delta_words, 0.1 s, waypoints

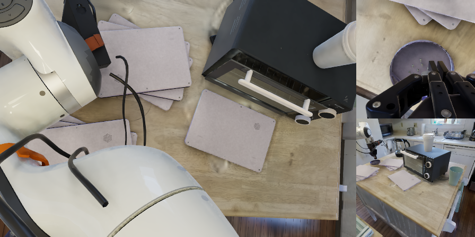R -106 665 161, 4 100 2, 39 1 -92, 7. Camera 735, 26 96 8, 97 -26 0

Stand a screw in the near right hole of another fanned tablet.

R left 13 up 1 away 13 tipnear 1 ccw 1 tipleft 2 open 1
